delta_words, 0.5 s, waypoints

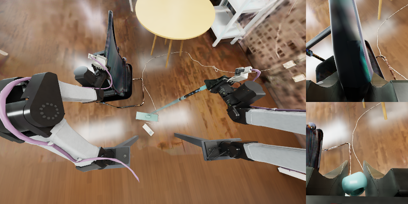R 344 456 268, -15 29 94, 92 38 3, 22. L -285 480 376, 16 17 97, 93 29 -20, 19. Camera 1452, 2 96 28, 100 -2 0

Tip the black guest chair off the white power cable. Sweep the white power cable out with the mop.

R right 91 up 16 away 9 tipaway 1 ccw 2 tipright 12 close 22 L left 14 down 11 near 6 tipnear 3 ccw 3 tipright 6 close 19
